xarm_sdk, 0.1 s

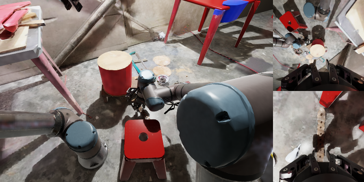R 354 195 20, 8 11 -99, -84 55 0, 47. L 260 418 601, 47 0 -88, 0 100 0, 40. Camera -123 6 733, 62 28 -73, 42 -91 0
right.set_servo_cartesian([354.2, 194.5, 19.7, -179.9, 7.8, -123.2])
right.set_gripper_position(453)
left.set_servo_cartesian([259.7, 418.1, 601.2, 179.8, 27.9, 180.0])
left.set_gripper_position(391)

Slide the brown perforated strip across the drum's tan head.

right.set_servo_cartesian([354.2, 194.5, 15.9, -179.9, 7.8, -123.2])
right.set_gripper_position(451)
left.set_servo_cartesian([259.7, 418.1, 601.2, 179.8, 27.9, 179.9])
left.set_gripper_position(389)
